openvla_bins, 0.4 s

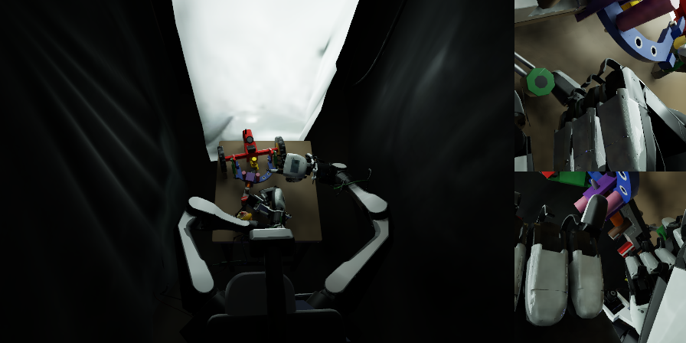R 93 9 1249, -56 62 55, 83 42 38, 65, tips 47 118 64, 48 28 72, 27 74 -2, 39 71 -18, 48 69 -36. L 3 127 1245, -45 21 87, 49 -76 44, 18, tips 33 -100 64, 36 -46 71, 25 -74 9, 40 -72 -4, 57 -69 -15. Camera 1163, 1 -49 -87

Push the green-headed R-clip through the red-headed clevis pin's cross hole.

128 128 128 128 128 128 189 128 128 128 128 128 128 128 128 128 128 128 128 128 128 128 121 129 127 127 129 132 0 128 128 128 128 128 128 128 128 128 128 128 128 128 128 128
